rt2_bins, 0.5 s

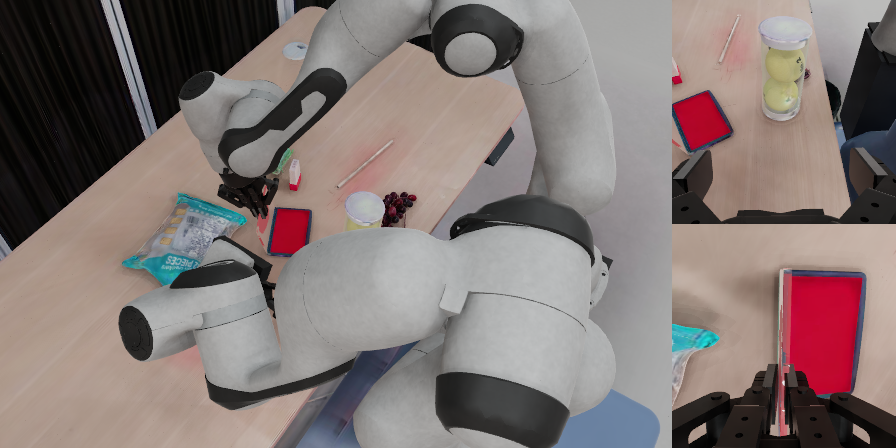R 507 3 83, -22 -10 -97, -85 -48 24, 6. L 318 177 220, -3 -79 -62, -100 4 0, 85. Camera -83 614 1135, 33 -50 -80, -84 -55 0

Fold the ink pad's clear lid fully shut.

0 128 128 128 127 128 128 238 128 128 128 128 128 128 0
